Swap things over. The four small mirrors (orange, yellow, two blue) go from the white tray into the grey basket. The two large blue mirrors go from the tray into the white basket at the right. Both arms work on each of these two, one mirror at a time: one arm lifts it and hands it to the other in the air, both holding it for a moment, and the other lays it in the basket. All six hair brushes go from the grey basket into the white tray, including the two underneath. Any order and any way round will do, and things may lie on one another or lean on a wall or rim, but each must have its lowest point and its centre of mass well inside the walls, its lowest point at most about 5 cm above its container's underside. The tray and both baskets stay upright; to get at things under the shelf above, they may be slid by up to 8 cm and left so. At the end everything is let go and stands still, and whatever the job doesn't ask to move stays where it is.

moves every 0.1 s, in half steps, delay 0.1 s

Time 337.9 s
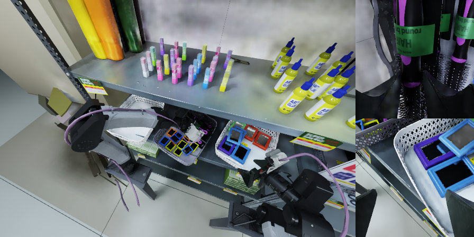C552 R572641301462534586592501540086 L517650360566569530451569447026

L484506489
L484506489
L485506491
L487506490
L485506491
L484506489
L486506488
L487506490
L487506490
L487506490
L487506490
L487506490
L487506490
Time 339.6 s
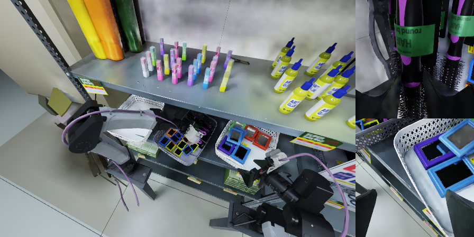C552 R572641301462534586592501540086 L516651359565570531451569446026

hold
L492498512501496497490
L487494525501490497490
L467488560502478495490
L448480592505464491490
L435478611506456489490
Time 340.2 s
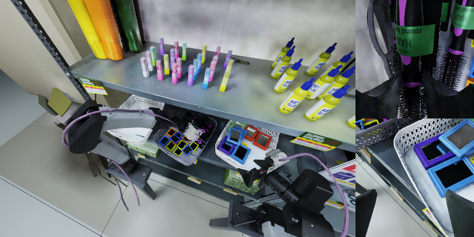C552 R572641301462534586592501540086 L513651364563569535456569443026

L428480611504454489490
L419486611502452490490
L416490608502452490490
L409492602501452491490
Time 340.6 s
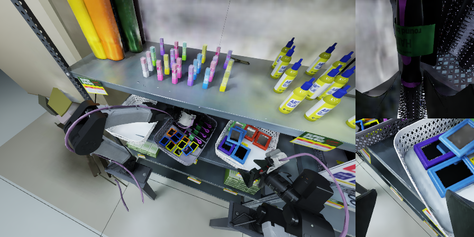C552 R572641301462534586592501540086 L500648381555565553475573436026

L401494595501452491490
L391488582501452491490
L382486570500452489490
L374488552497456493490
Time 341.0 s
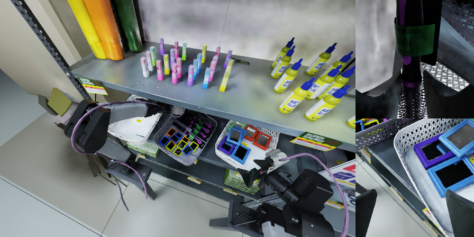C552 R572641301462534586592501540086 L482649394541564565496573431026

L370488536495458493490
L368490518493462494490
L369488509493464494490
L378506494489470496490
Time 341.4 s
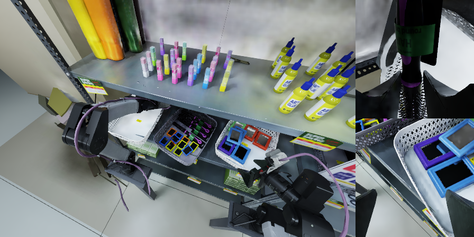C552 R572641301462534586592501540086 L458650399523567571515569429026

L389522485485476496490
L419548478480484498490
L446570475475492502490
L475584482475500502490
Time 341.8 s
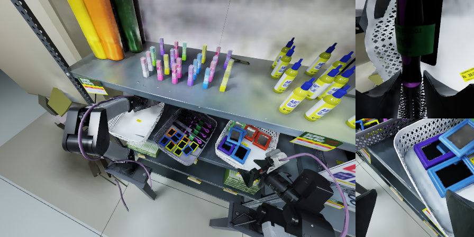C552 R572641301462534586592501540086 L440653397511572568528563428026

L486598487473504503490
L491588499481504502490
L494572511487504501490
L494550511493504499490
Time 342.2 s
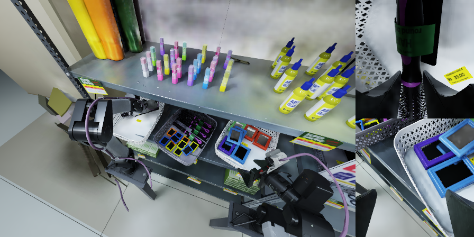C552 R572641301462534586592501540086 L437666396509580560528555422026

L494538507493504499490
L497524503497504497490
L499520503497504497490
L500516500
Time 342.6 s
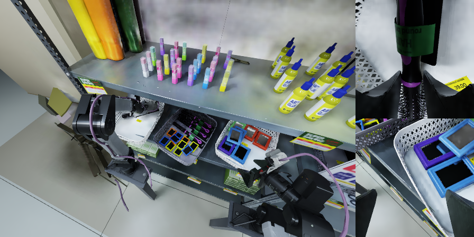C552 R572641301462534586592501540086 L436670397509581559528554421026

L499516498496504500490
L499516498496504500490
L499516498
L499516498
L499516498
L499516498
L499512498
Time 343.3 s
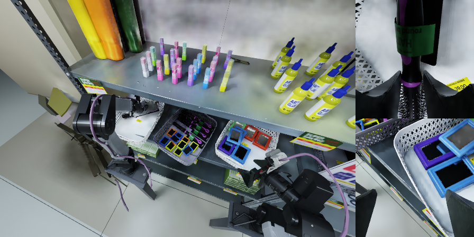C552 R572641301462534586592501540086 L436670398509581558527554421026

L501512497
L501512497
L501512497
L500508496
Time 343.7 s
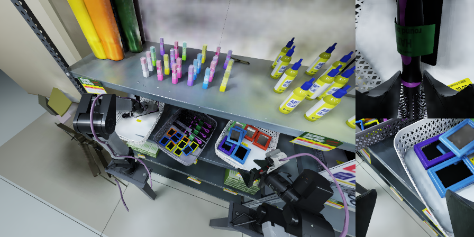C552 R572641301462534586592501540086 L436671398510581558526554420026

L500508496
L501508497
L501506497
L501506497
L501506497
L501504497
L501504497
L501504497
L501504497
L501504497
L501504497
L501504497
L501504497
L501502497499500498514
L501502497499500498514
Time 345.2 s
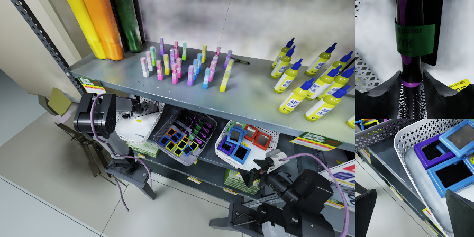C552 R572641301462534586592501540086 L436671398510581558526554420026

L501502497499500498512
hold
hold
hold
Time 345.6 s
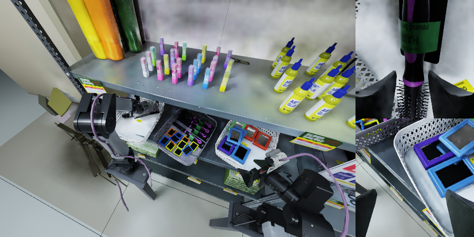C552 R572641301462534586592501540086 L436671398511581557526553420039

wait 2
L502492495
L502480490501500502500
L518460481503504503500
L535438481509508505500
L565418489518520507500
L584412497524528511500
